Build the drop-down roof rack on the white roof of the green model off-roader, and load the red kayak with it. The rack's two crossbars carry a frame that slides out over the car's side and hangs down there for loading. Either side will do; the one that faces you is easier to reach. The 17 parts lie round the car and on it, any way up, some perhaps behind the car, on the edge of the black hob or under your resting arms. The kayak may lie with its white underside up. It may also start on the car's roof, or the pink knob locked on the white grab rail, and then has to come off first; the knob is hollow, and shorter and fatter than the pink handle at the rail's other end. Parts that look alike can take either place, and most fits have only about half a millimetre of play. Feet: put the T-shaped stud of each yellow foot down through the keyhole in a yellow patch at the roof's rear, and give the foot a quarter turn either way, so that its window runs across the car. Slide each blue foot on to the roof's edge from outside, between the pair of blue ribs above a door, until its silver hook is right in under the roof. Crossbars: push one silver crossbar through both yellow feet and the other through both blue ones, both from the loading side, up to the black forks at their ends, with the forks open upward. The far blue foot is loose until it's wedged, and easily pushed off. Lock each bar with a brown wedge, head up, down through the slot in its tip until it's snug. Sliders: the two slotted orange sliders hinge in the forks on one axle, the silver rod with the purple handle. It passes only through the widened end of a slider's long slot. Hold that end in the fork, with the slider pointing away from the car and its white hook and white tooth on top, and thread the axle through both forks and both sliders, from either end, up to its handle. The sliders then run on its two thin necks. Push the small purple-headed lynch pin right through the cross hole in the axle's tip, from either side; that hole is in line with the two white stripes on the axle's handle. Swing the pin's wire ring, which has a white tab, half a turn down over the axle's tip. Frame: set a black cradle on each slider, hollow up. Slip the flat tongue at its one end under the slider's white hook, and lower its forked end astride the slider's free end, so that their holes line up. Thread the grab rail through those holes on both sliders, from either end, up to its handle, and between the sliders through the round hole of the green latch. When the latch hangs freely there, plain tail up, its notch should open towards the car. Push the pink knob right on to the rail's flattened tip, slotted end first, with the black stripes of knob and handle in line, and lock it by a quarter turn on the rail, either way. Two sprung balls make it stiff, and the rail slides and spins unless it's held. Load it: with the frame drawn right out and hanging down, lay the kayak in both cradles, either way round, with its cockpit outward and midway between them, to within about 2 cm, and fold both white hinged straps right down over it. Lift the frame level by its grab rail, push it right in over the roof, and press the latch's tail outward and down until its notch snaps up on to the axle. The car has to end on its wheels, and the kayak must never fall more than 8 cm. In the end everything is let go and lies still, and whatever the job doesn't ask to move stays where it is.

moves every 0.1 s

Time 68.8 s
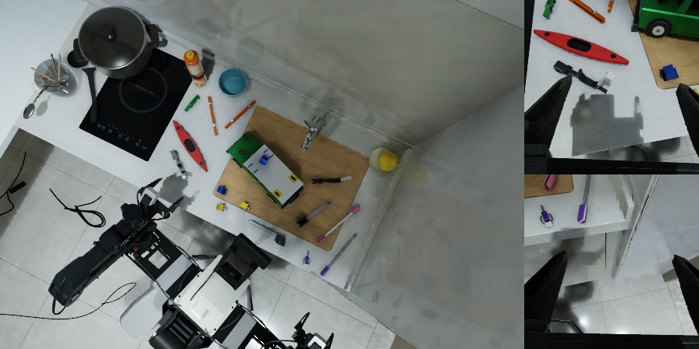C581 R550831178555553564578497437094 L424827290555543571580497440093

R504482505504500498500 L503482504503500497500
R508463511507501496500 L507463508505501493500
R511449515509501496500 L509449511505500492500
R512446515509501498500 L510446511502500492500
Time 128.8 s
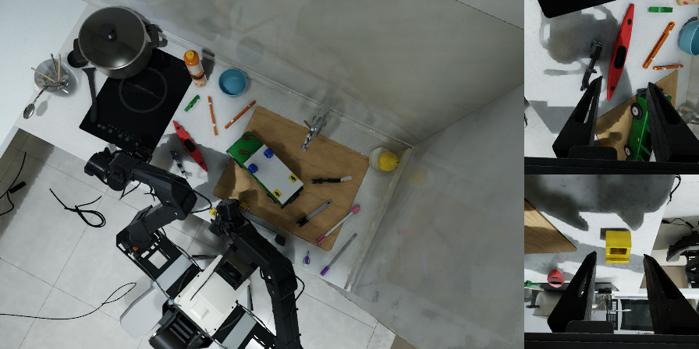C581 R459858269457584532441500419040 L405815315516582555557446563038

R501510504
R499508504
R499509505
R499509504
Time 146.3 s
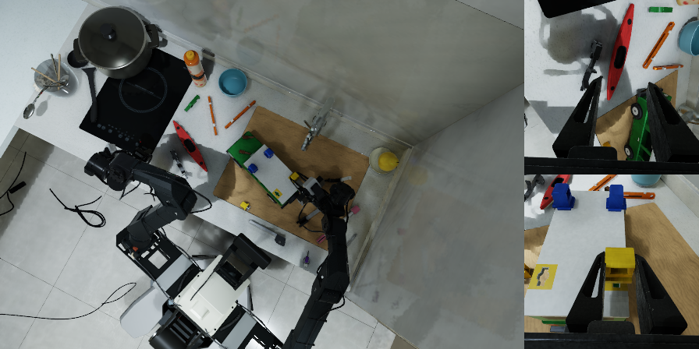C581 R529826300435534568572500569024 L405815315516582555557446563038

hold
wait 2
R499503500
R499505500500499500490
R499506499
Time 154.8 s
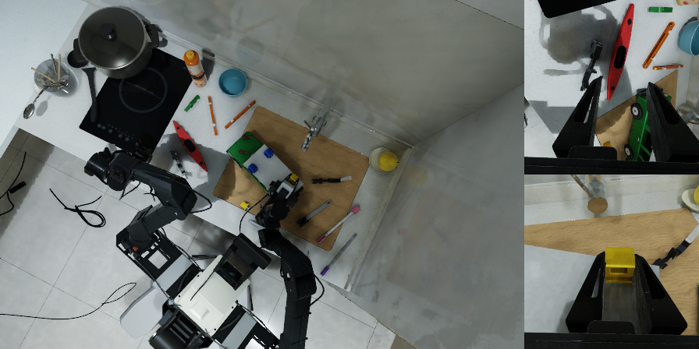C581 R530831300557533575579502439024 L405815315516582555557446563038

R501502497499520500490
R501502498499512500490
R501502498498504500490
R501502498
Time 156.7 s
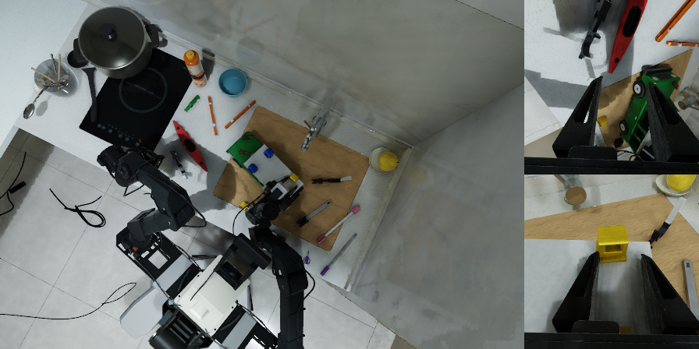C581 R528833295568536564569498428036 L416822310530588536550453573038

R490479471502495501500 L530515486488507495500
R497477473502496501500 L525511488492507496500
R507478474502495501500 L525511488493507496500
R515480472501493501500 L526513488491505496500
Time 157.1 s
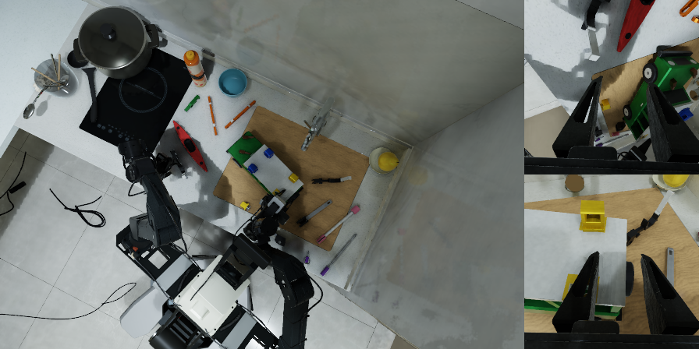C581 R526831283563538567574494433036 L426827306537591521550462578038

R518480470500492502500 L529513487491507496500
R520479469500493503500 L530514486490507496500
R520479468500493503500 L531515484490506496500
R519480468500492503500 L531516484489506496500
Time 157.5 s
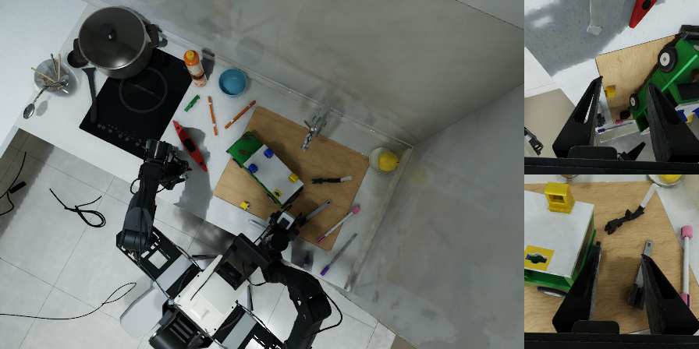C581 R531828272557543571580493440036 L436833301540591508551471581038

R518480468499493504500 L531516484490506496500
R519480468498493505500 L531517485490505497500
R518480469499493505500 L530518484490505497500
R519479468499494505500 L530518484490504497500
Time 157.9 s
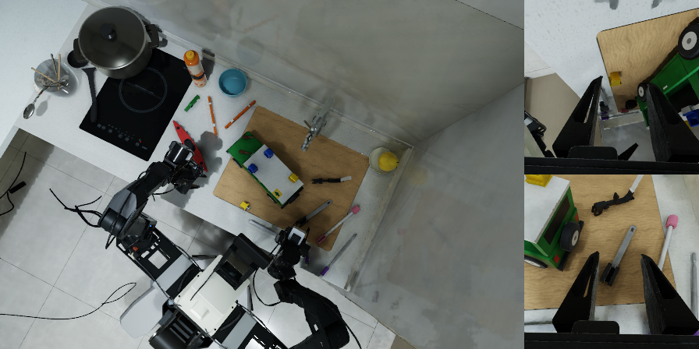C581 R537826257546552572587491451036 L449839295545589493554479582038

R518481468498494506500 L529519484490503498500
R518480469498495507500 L529519484490503498500
R519480469498496507500 L529520484490503498500
R519480468498496508500 L529521484491503498500
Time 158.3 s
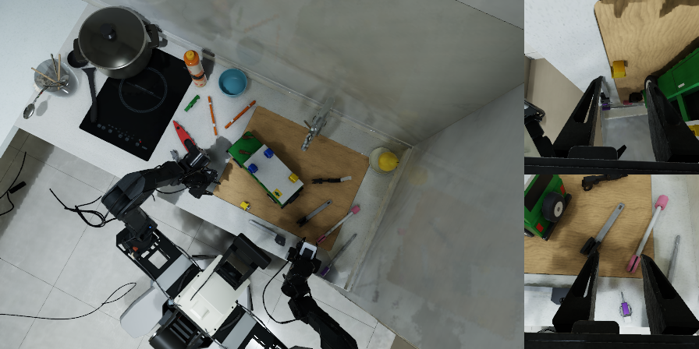C581 R543823243537562569591493459036 L461845290549585481555487582038

R518480468498496508500 L528521484491502499500
R517480472499497507500 L526519485491501499500
R515481478500498507500 L523516488492501498500
R512483482500499506500 L519514490493501498500
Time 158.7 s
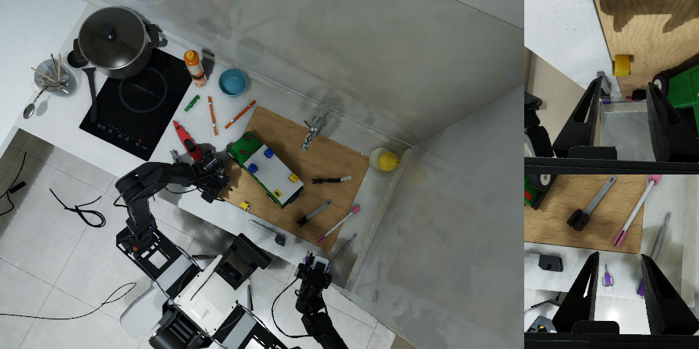C581 R548821231528571565593496464036 L471851285551581471556495583038

R510485486501499505500 L516511492495501499500
R507486491502499504500 L512508494496501500500
R504488497503500503500 L510506495497501499500
R501489502504500503500 L509506496497500499500
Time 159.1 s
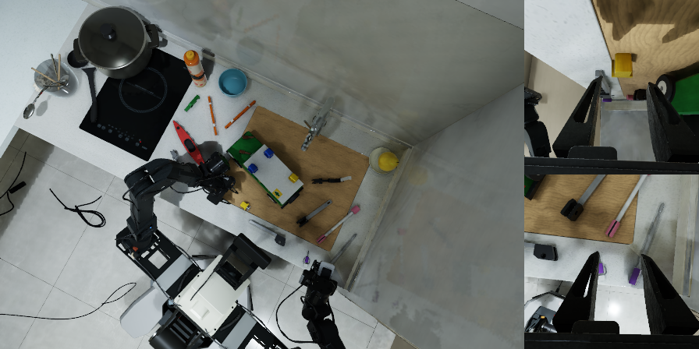C581 R550820227526573563594497465036 L475854283552579467556498583038

R499491504504500502500 L508505496
R500492504504500502500 L507504496498500499500
R499492504504500502500 L508504497498500499500
R499492503504500502500 L507504497497500499500
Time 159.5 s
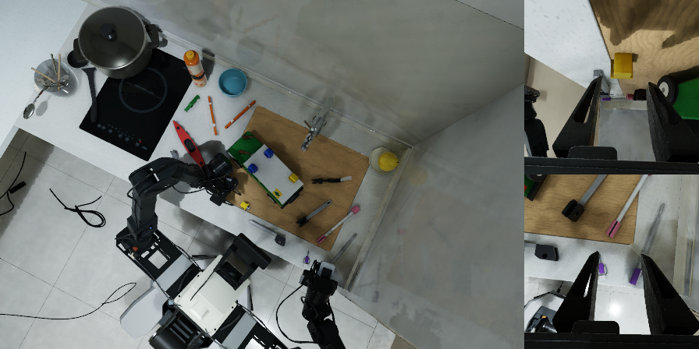C581 R550819227526573564593498465036 L478855281552578465556500583038

R500493503503500502500 L506503497
R500496502 L503502499
R500498501 L502501499
hold
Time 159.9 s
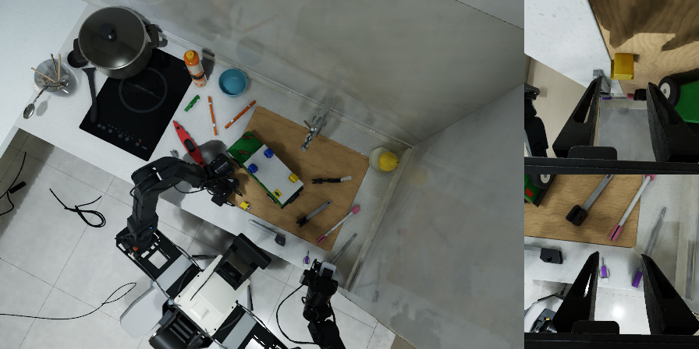C581 R550818228524572565594500465036 L479856281553577464556501583038

hold
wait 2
L506506498
L509512496
L509514494
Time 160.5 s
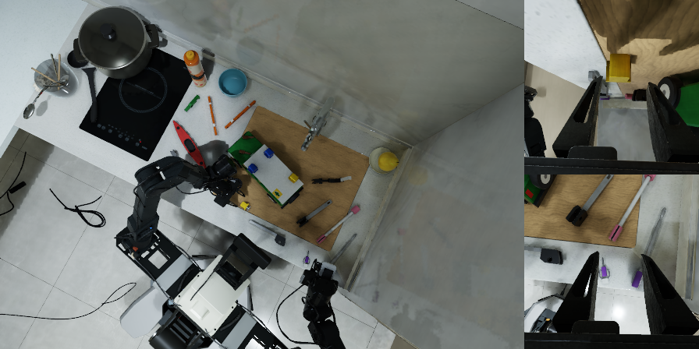C581 R550818228524571566594500465036 L482858280554576464556500583038

L506513494500501500500
L504510495
L503509496
L504508497
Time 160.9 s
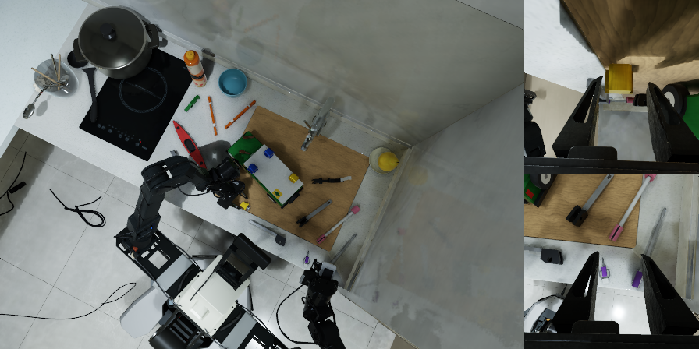C581 R550818228524571566594501465036 L484861279554576464556499583038

L502506497
L502505497
L503506497
L503506497
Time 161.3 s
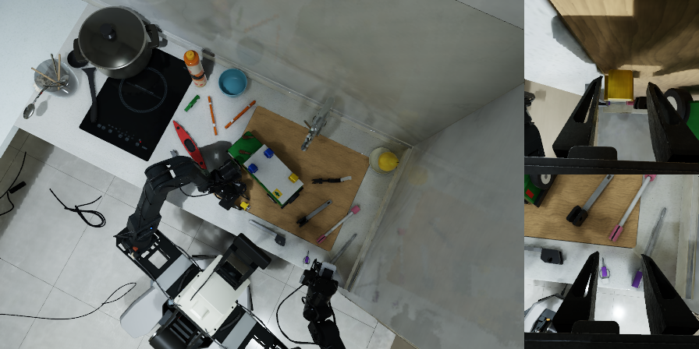C581 R550818228524571566594501465036 L485863278554576464556499583038

L501504498500500501462
L499502499500500501462
L499500500500500500478
L499500500500500500481
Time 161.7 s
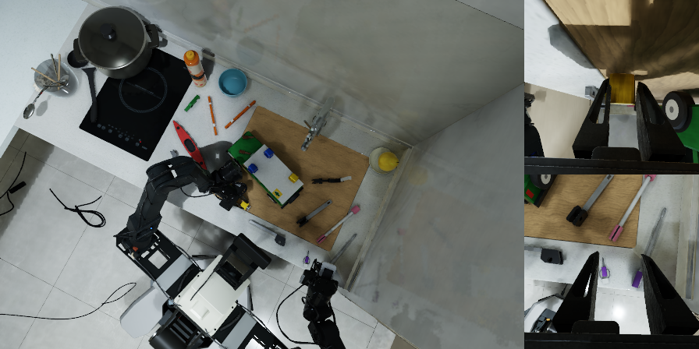C581 R550818228524571566594501465036 L485864278553576464556500583020

L499500500500500500481
L499500500500500500481
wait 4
L500489501
L499477503
L505467506507504499490
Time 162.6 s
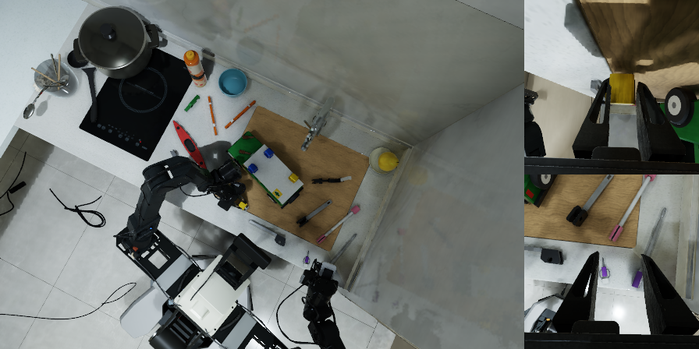C581 R550818228524571566594501465036 L484860278551578464557501582020

L511463507514509498490
L514467504515512497490
L514472504515511498490
L513479502514511500490
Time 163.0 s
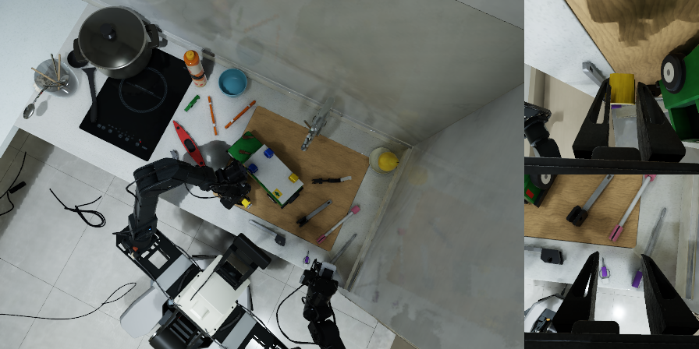C581 R550818228524571566594501465036 L487851279546585474569485571020

L513482501514512500490
L513483502514512500490
L512484501514512500490
L513484501514512500490
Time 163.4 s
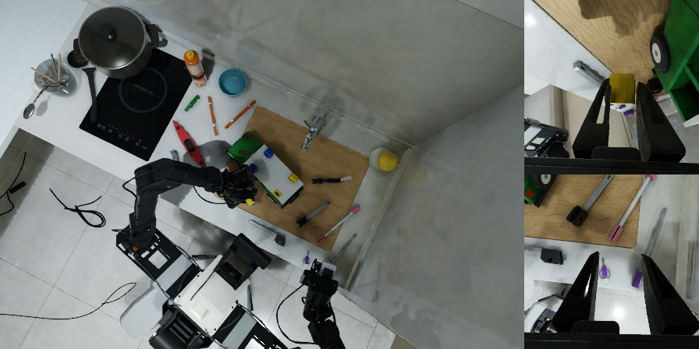C581 R550818228524571566594501465036 L491844281541590485580472553020

L512486501514512501490
L513487501514512501490
L513487500513512500490
L513487500513512500490
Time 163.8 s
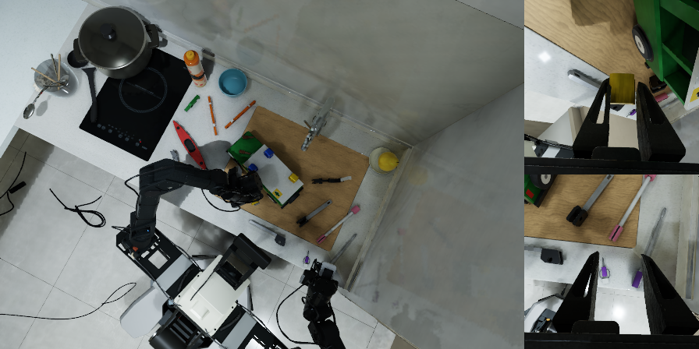C581 R550818228524571566594501465036 L495840282538592496587465535020

L512488501514511501490
L512488500514511501490
L512489500514512501490
L512490500514512501490
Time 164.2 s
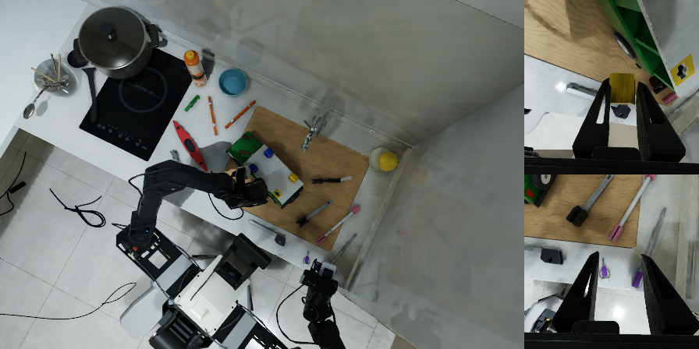C581 R550818228524571566594501465036 L499835283537592512592462510020

L512490500514512501490
L512490500513512501490
L512490500513511501490
L512490501514511501490
